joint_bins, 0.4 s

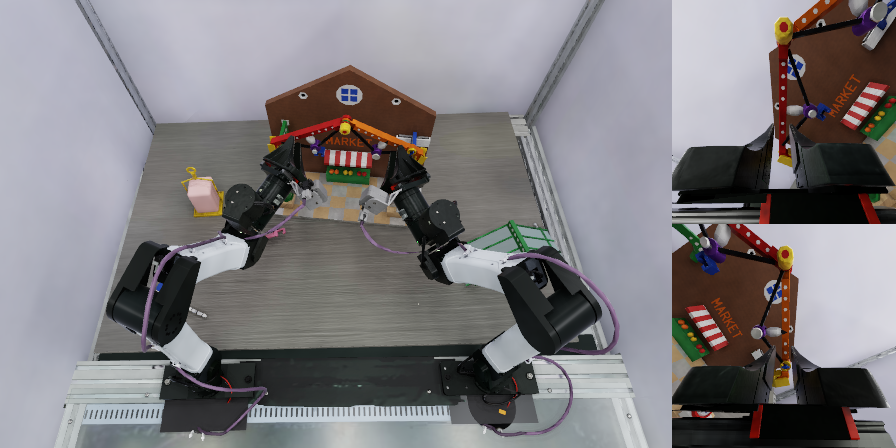R joints 31 88 35 69 3 -68, 404 -111 274, 85 45 28, -4 -46 89, 23. L joints -25 93 42 67 12 63, 434 103 278, 77 -58 26, -5 -47 -88, 22. Camera -162 7 966, 50 1 -87, -1 -100 -2

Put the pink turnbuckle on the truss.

132 116 114 131 132 127 64 128 116 113 132 128 128 64
